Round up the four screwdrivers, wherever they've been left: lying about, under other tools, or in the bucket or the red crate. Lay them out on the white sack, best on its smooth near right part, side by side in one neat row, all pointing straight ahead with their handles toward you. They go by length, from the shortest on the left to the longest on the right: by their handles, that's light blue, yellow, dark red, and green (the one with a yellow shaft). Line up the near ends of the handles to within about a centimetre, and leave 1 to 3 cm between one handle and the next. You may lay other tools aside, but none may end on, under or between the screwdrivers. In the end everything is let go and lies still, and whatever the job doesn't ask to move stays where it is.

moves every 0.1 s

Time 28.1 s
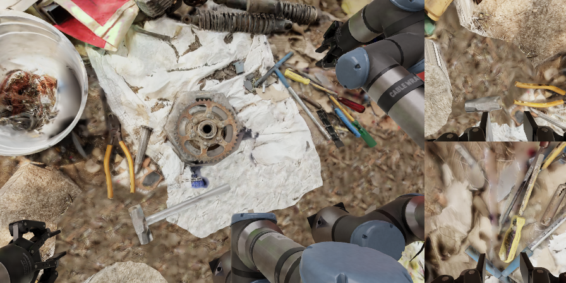C578 R620699337494600497488496401040 L452665215524597509474498596042

R489560475502528493500
R492551477502523494500
R495538481502518496500
R497525487501511497500
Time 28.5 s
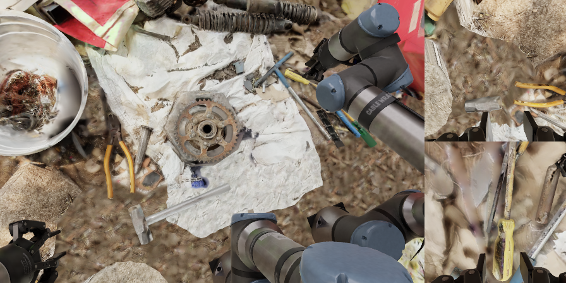C578 R617711331499600499468499405040 L452665215524597509474498596042

R498515492501507498500
R499508496500503499500
R499504498
R500502499
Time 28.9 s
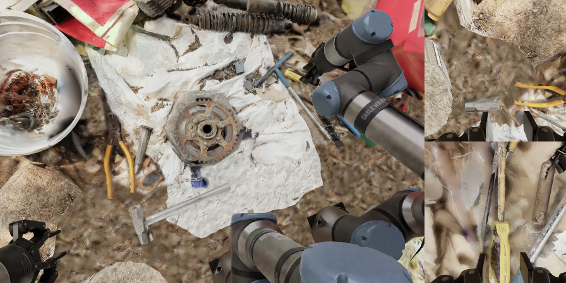C578 R617714330500600500464500407040 L452665215524597509474498596042

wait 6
R499504501
R499507501
R499509502
R499510502
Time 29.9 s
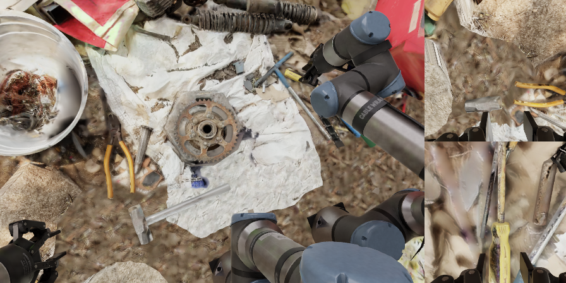C578 R617716330500600500464500407040 L452665215524597509474498596042

R499510502
R499509502500501500500
R499508502
R499507501
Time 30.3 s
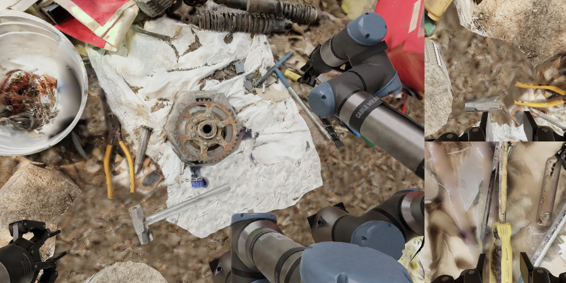C578 R617718330500600499464500407040 L452665215524597509474498596042

R499507501
R499506501
R499506501
R500506500
